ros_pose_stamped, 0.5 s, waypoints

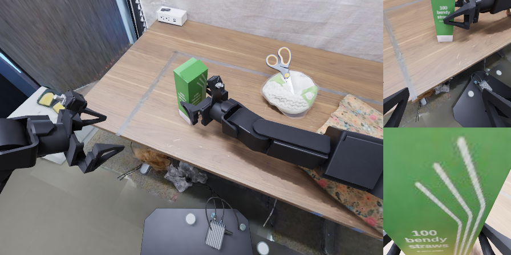R 563 19 100, 70 68 -21, 69 -72 -1, 91. L 405 222 154, 46 -61 -65, -80 -60 0, 99. Base. Camera 215 26 510, 50 0 -87, 0 -100 0
right_pose: {position: {x: 0.5628, y: 0.0192, z: 0.1004}, orientation: {x: -0.722, y: -0.290, z: -0.581, w: 0.237}}
right_gripper: {position: 0.0913}
left_pose: {position: {x: 0.4048, y: 0.2220, z: 0.1536}, orientation: {x: 0.813, y: -0.404, z: 0.376, w: 0.187}}
left_gripper: {position: 0.0988}
base: {forward: 0.0000, left: 0.0000, turn_left: 0.000}

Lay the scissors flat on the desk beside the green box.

right_pose: {position: {x: 0.5564, y: 0.0199, z: 0.1072}, orientation: {x: -0.718, y: -0.292, z: -0.583, w: 0.244}}
right_gripper: {position: 0.1000}
left_pose: {position: {x: 0.4049, y: 0.2222, z: 0.1534}, orientation: {x: 0.813, y: -0.404, z: 0.377, w: 0.186}}
base: {forward: 0.0000, left: 0.0001, turn_left: -0.001}
